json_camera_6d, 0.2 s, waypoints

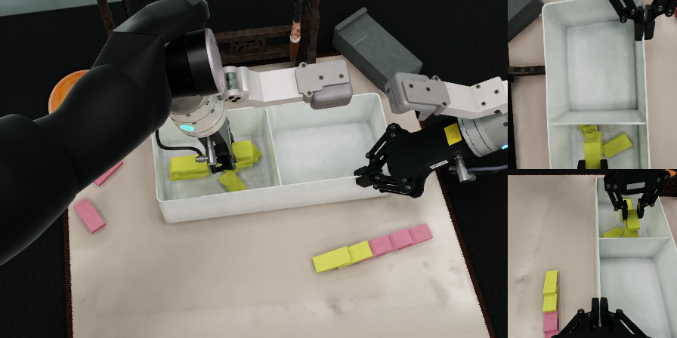R 132 11 814, -76 37 53, -13 -89 44, 2. L -33 -25 834, 15 26 95, 14 95 -28, 19. Camera 804, 0 -44 -90
{"right": {"position": [0.132, 0.011, 0.814], "rotation": [-0.638, -0.260, -0.725, -0.132, -0.891, 0.435], "gripper": 0.002}, "left": {"position": [-0.033, -0.025, 0.834], "rotation": [0.978, -0.176, -0.112, 0.139, 0.950, -0.278], "gripper": 0.019}}

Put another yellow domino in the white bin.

{"right": {"position": [0.132, 0.011, 0.814], "rotation": [-0.639, -0.259, -0.724, -0.133, -0.890, 0.436], "gripper": 0.000}, "left": {"position": [-0.032, -0.022, 0.841], "rotation": [0.978, -0.173, -0.113, 0.136, 0.951, -0.277], "gripper": 0.006}}
